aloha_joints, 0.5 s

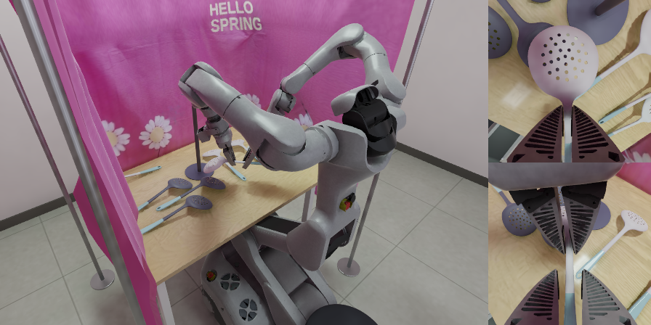R joints 43 -37 -141 -124 124 -25 -19, 472 -32 123, 30 31 -90, 74 -67 1, 43. L joints -33 15 145 -78 128 17 53, 509 9 126, -12 -29 -95, 73 -68 12, 15. Camera -391 696 897, 63 -53 -57, -64 -77 0
[-0.580, 0.269, 2.523, -1.362, 2.228, 0.290, 0.919, 0.12, 0.749, -0.644, -2.466, -2.160, 2.170, -0.429, -0.337, 0.36]

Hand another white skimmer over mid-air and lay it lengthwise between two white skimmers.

[-0.580, 0.267, 2.526, -1.362, 2.225, 0.292, 0.918, 0.00, 0.747, -0.648, -2.466, -2.157, 2.166, -0.430, -0.327, 0.00]
